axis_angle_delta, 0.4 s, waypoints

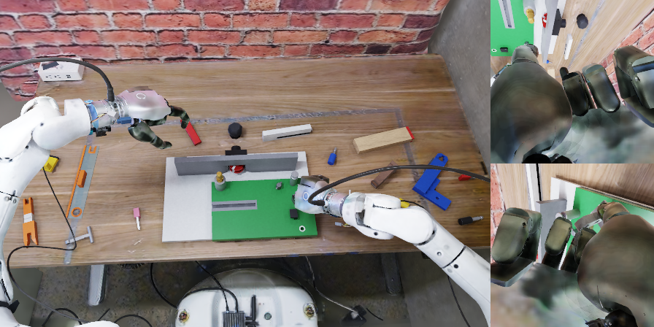R 437 -187 112, 22 -16 -96, -55 -84 1, 15, tips 44 -148 236, 44 -172 237, 32 -140 150, 53 -143 142, 67 -149 120. L 534 167 310, -8 -38 -92, 80 -57 17, 45, tips -9 140 240, -10 197 238, 4 149 142, 22 154 132, 41 162 118. Camera 0 22 1123, 48 -2 -88, -5 -100 0

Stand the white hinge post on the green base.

right position: -0.5 9.9 -2.1; rotation: -0.01 0.03 1.00 15.8; gripper: 0.0; index: 0.0 0.0 0.0
left position: 0.0 0.0 0.0; rotation: 0.72 0.14 0.69 0.1; gripper: 4.5; index: 0.0 0.0 0.0
